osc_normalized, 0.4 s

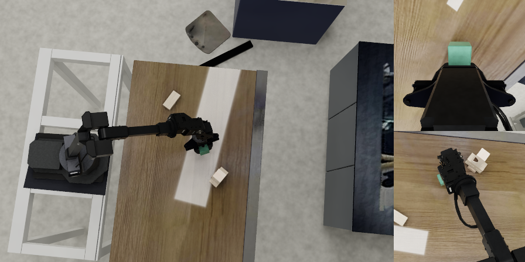R 369 54 73, 10 -20 -97, 92 38 2, 29. Camera 359 -109 1347, -1 16 -99, 100 6 0

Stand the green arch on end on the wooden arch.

[0.109, -0.156, 0.322, -0.644, -0.428, 0.229, 1.00]
